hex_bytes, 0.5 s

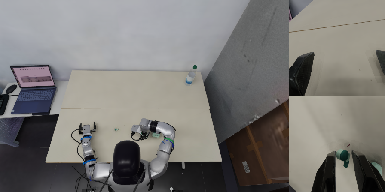R 25 1103 345, 1 100 -2, 33 2 94, 18. L -391 1120 442, -18 23 96, 97 20 14, 82. Camera 1150, 2 85 52, 100 -2 0

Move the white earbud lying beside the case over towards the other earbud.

A8366A88C7EC807430FFF800800800800800800000
